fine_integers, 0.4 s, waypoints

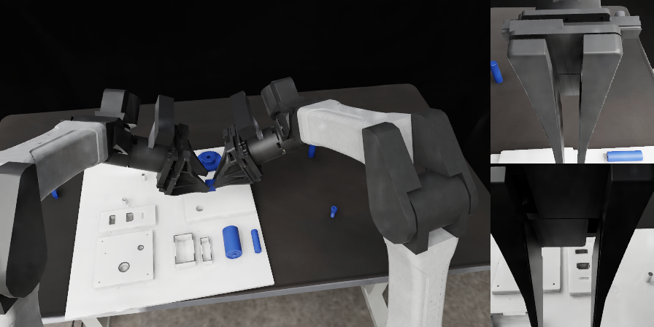R 382 -14 125, -1 92 -40, 100 0 -1, 9. L 380 18 134, 1 -91 -40, -100 0 -2, 38. Camera -117 0 707, 68 -9 -73, -14 -99 -1
38214,-1404,12463,-14997,-15004,-9807,889,38017,1818,13434,15028,-15215,9971,3750

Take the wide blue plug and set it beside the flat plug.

38214,-1404,12463,-14995,-15035,-9808,0,38317,1750,12469,15113,-15127,9857,3721
